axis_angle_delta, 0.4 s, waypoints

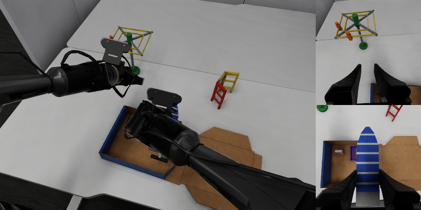R 292 -2 159, 42 -4 -91, -8 -100 1, 46. L 461 173 178, 72 7 -69, -1 -99 -11, 30. Camera 5 -61 689, 57 15 -81, 25 -97 0

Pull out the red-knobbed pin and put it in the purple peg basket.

right position: 0.1 0.6 -3.2; rotation: 0.82 -0.11 0.56 0.4; gripper: 3.4
left position: 3.6 3.2 3.4; rotation: -0.82 -0.57 0.07 5.0
